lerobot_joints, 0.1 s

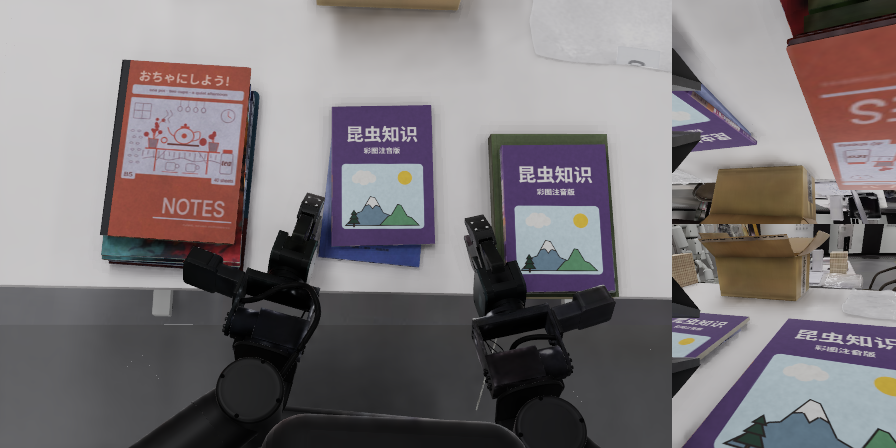R joints 10 -34 44 -105 -114 -30 -4, 382 -137 76, 86 26 -44, -41 -14 -90, 31. L joints 6 21 -47 -97 107 -36 12, 397 88 53, 85 -17 -49, 48 -10 87, 31. Camera 138 31 1152, 22 2 -98, 9 -100 0
{"right_j1.pos": 10.0, "right_j2.pos": -33.6, "right_j3.pos": 44.3, "right_j4.pos": -104.6, "right_j5.pos": -114.1, "right_j6.pos": -29.5, "right_j7.pos": -4.2, "right_grip.pos": 29, "left_j1.pos": 6.2, "left_j2.pos": 21.2, "left_j3.pos": -46.5, "left_j4.pos": -96.7, "left_j5.pos": 107.1, "left_j6.pos": -35.9, "left_j7.pos": 11.9, "left_grip.pos": 30}

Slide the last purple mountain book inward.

{"right_j1.pos": 7.2, "right_j2.pos": -32.2, "right_j3.pos": 45.2, "right_j4.pos": -101.8, "right_j5.pos": -114.7, "right_j6.pos": -27.5, "right_j7.pos": -5.8, "right_grip.pos": 29, "left_j1.pos": 6.6, "left_j2.pos": 20.4, "left_j3.pos": -46.9, "left_j4.pos": -96.4, "left_j5.pos": 106.5, "left_j6.pos": -36.8, "left_j7.pos": 11.7, "left_grip.pos": 30}
